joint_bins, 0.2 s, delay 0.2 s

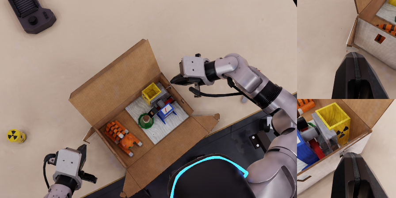R joints -40 -56 25 1 34 28 54, 312 -94 68, 26 77 -58, 94 -33 -2, 0. L joints 18 71 14 -26 -54 24 -25, 245 196 69, 63 -52 -58, -63 -77 1, 0. Camera 123 67 918, 20 -9 -98, -41 -91 0

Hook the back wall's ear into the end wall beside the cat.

128 128 128 128 128 128 128 0 106 131 115 150 130 127 115 0
